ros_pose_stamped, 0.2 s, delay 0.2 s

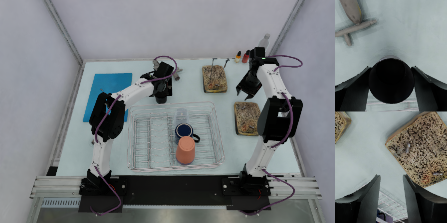R 401 -336 126, 26 -12 -96, -64 -77 -8, 35. L 451 62 79, 61 -1 -80, 1 -100 2, 63. Camera -177 1 952, 51 3 -86, 1 -100 -3
right_pose: {position: {x: 0.4014, y: -0.3356, z: 0.1256}, orientation: {x: 0.929, y: -0.342, z: 0.142, w: 0.010}}
right_gripper: {position: 0.0353}
left_pose: {position: {x: 0.4514, y: 0.0615, z: 0.0792}, orientation: {x: 0.948, y: 0.010, z: 0.319, w: 0.007}}
left_gripper: {position: 0.0635}

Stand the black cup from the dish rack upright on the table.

right_pose: {position: {x: 0.3900, y: -0.3571, z: 0.0833}, orientation: {x: 0.923, y: -0.362, z: 0.119, w: 0.049}}
right_gripper: {position: 0.0347}
left_pose: {position: {x: 0.4589, y: 0.0641, z: 0.0603}, orientation: {x: 0.943, y: 0.014, z: 0.331, w: -0.009}}
left_gripper: {position: 0.0532}
